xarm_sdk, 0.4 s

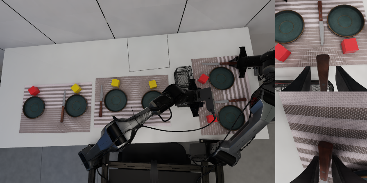R 468 -481 20, 30 30 -91, -95 3 -30, 16. L 250 -236 192, 1 -63 -78, -100 1 -2, 33. Camera 146 -9 979, 20 8 -98, -5 -99 -9
right.set_servo_cartesian([468.1, -480.7, 20.1, -161.4, 17.2, -86.1])
right.set_gripper_position(132)
left.set_servo_cartesian([249.5, -236.3, 192.4, -178.7, -38.9, -91.6])
left.set_gripper_position(283)

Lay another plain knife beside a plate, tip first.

right.set_servo_cartesian([470.8, -481.0, 9.3, -161.0, 17.3, -85.4])
right.set_gripper_position(83)
left.set_servo_cartesian([250.4, -236.9, 187.5, -179.4, -38.4, -90.6])
left.set_gripper_position(161)
